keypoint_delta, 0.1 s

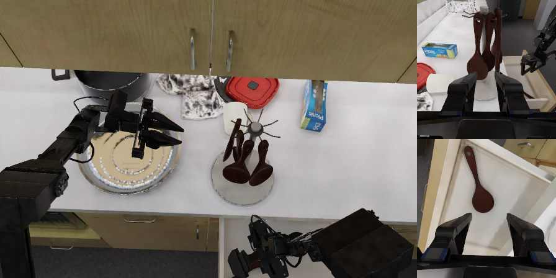R 168 1005 182, -7 99 12, -38 -14 91, 59. L -58 778 418, 98 20 -9, -9 -1 -100, 29. Camera 1021, 2 88 47, 100 -2 0

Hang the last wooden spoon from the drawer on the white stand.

R498539513510490457489513459 L500500500500500504500500495
